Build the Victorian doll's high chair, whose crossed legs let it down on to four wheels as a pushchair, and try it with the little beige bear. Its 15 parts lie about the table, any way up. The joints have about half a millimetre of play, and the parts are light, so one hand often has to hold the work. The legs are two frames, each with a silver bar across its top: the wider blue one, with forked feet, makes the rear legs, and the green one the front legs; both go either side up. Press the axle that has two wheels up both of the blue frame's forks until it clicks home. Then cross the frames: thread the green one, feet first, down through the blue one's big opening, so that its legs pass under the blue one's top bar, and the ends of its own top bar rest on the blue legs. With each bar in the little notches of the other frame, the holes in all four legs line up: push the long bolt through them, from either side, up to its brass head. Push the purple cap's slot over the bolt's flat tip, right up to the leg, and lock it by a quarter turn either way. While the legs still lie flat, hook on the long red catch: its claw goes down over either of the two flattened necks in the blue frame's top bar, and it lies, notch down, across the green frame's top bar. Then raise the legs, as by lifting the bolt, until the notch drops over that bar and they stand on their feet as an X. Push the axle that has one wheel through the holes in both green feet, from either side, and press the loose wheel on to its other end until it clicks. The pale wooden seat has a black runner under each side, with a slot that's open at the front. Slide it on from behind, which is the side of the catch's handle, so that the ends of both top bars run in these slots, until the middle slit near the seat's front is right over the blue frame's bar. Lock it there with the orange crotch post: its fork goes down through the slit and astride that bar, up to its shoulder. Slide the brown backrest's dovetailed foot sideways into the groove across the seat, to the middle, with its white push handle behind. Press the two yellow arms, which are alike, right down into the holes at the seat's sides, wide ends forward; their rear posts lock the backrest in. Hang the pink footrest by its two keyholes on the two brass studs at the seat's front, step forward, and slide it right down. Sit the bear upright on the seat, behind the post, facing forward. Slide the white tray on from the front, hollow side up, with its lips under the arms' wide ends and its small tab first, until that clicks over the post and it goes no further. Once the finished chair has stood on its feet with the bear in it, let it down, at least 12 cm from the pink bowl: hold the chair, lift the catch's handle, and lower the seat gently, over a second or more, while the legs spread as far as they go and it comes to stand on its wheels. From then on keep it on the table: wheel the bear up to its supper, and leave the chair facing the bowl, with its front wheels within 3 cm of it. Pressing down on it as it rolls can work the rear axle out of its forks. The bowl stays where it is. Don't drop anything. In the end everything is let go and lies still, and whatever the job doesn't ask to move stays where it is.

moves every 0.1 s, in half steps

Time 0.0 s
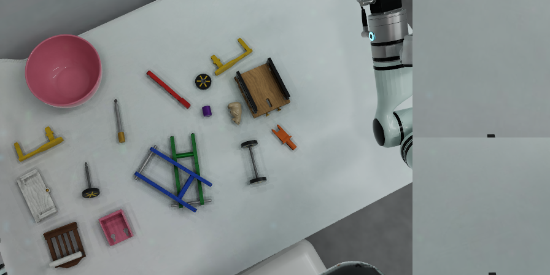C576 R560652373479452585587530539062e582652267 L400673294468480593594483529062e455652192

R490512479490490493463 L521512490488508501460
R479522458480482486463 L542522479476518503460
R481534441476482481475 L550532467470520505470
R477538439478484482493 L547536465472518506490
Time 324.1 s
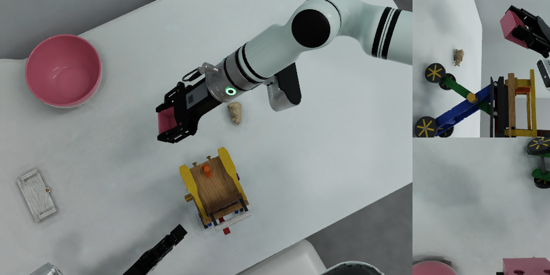C576 R480698304436574480509481402046e580620301 L489696259571517568514402511045e432636176

hold
hold
hold
hold
R510502498495510488490 L502518501
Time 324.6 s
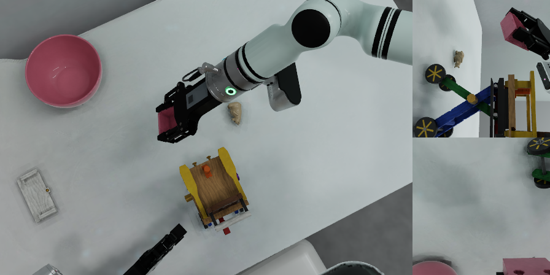C576 R481698304437575480506480402046e580619302 L489697259570517569513401511045e433637176

R520504497489520478490 L504536502
R518502496491520478490 L517550515
R514504498491520478490 L531554527e560554549
R506502496496510487490 L528534521e551540533
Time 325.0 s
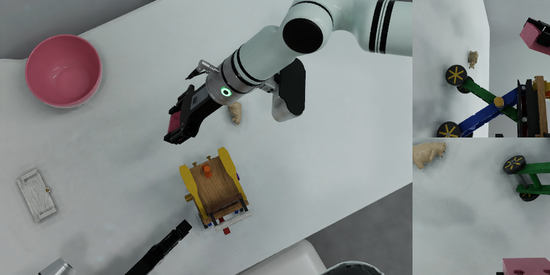C576 R484699303447583483488472405046e577613304 L491707262570518569514402511045e440644182

R505504498497512485490 L516510508
R510508498493522478490
R508506497494524477490
R508508497496524478490
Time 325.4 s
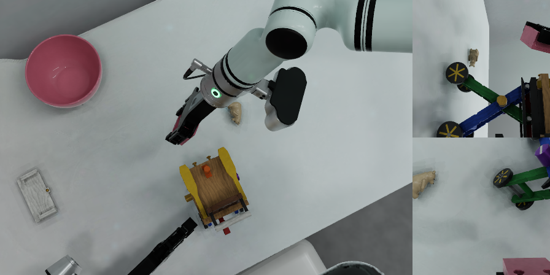C576 R487701304457589487467471410046e571608305 L493707263570517569513401511045e442646183

R508510497496524478490 Le517510493
R507510495496524478490 Le519510494
R506510496496526478490
R505510496497526479490
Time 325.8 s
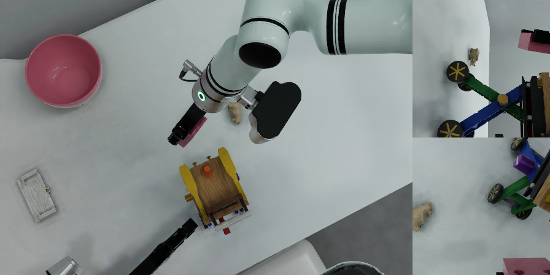C576 R489703303469595491444474421046e562604304 L493707262570517569513401511045e444646182

R505510496497526479490 L496500503
R505510496500526478490
R505510494500528478490
R506510492501526480490
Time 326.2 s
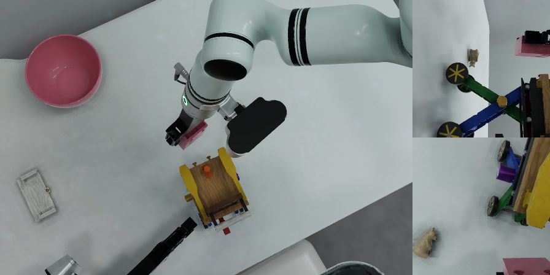C576 R490706303483598495426484435046e552602301 L492707263570517569513402511045e444647182

R507510490501528480490
R508508488502528479490
R506506483504528479490
R507506481505526482490e462512474
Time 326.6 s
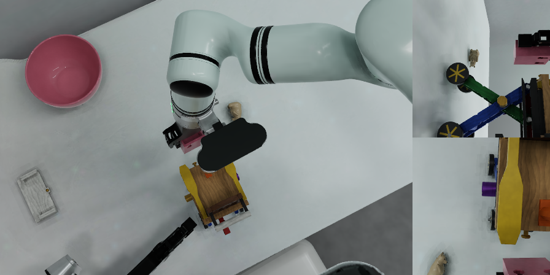C576 R492707301495600498413495451046e544602297 L492707263570517569513402511045e444647181

R505504485504516488490e478514482 Le509506500
R503500486502506496490 Le509506500
R503500486
R505500485
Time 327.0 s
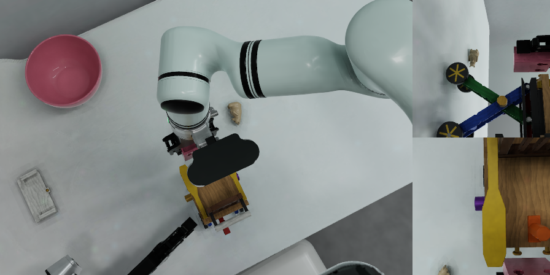C576 R493707297500600500409500458046e542603295 L493707263570517569513401511045e445647181

R508500488
R507500486
R505500491
hold
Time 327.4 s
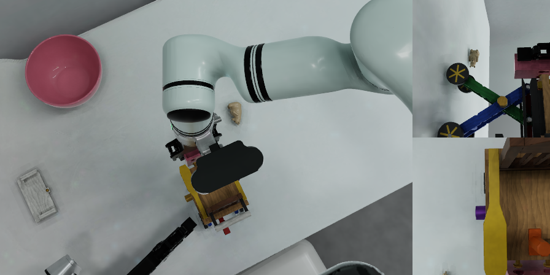C576 R494707295500600500409500458046e543603296 L492707263570517569513402511045e445647181

Re499510497
Re499510497
R500502496
hold
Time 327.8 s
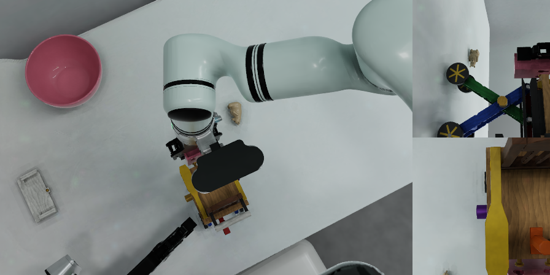C576 R494707296500600500409500458046e543604296 L492707263570517569513402511045e445647181

hold
hold
hold
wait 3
R500500500497500501490 L495488502508490493500
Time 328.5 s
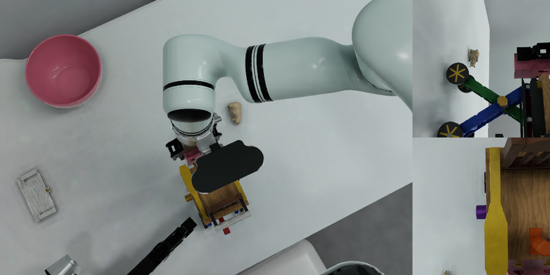C576 R494707295500600500409500458046e543604296 L492707263569516570513401510045e446648181

R498500499495500504490 L492476503514480487500
L499476506515476483500
L504478509516474481500
L514488521509484487500
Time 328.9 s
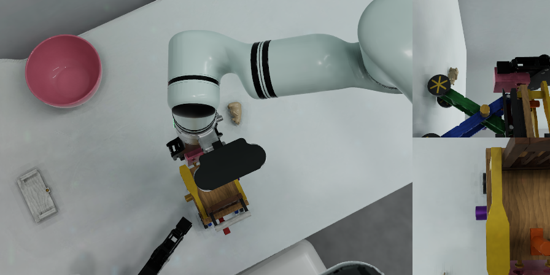C576 R494708295498600499409498458046e545604297 L492703264558502581501400501045e454651183

L520496526503496495500
L513498527
L511500519
L510500516
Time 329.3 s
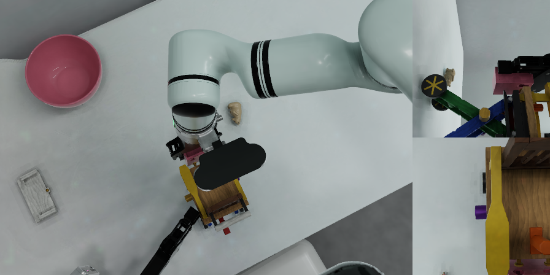C576 R494707295498600499409498458046e545604297 L495703268558500582500400500045e457653186

L510498516e511504510
L506498510e511504510
L506498510
L508500511
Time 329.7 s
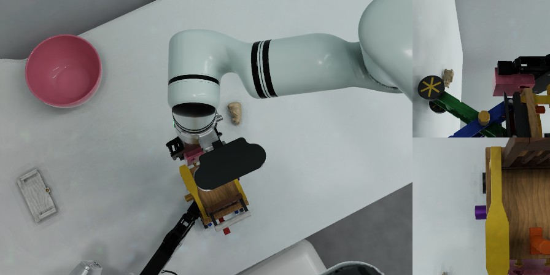C576 R494707295498600498409497458046e545604297 L496702270558500582500400500045e458653186

L509498513
L505498507
L503498504
L502500501501500498460
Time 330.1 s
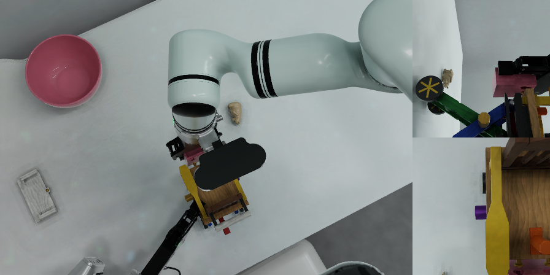C576 R494707295498600498409497458046e545604297 L497702271558500582500400500039e459653187

L502500501500500500460
L501500503502500501467
L500500500502500501467
L499500502500500500467
